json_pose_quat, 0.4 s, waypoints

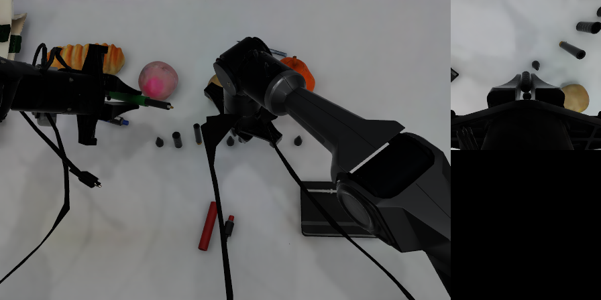R 415 -2 54, 7 1 -100, 65 76 5, 13. L 425 174 150, 36 -60 -72, -82 17 -55, 14. Camera -1 6 841, 44 2 -90, 0 -100 -3
{"right": {"position": [0.415, -0.002, 0.054], "rotation": [0.031, 0.346, 0.938, 0.016], "gripper": 0.013}, "left": {"position": [0.425, 0.174, 0.150], "rotation": [0.023, 0.525, -0.763, 0.377], "gripper": 0.014}}

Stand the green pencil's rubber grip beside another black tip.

{"right": {"position": [0.418, -0.010, 0.039], "rotation": [0.026, 0.358, 0.933, -0.006], "gripper": 0.000}, "left": {"rotation": [0.025, 0.518, -0.767, 0.377], "gripper": 0.000}}
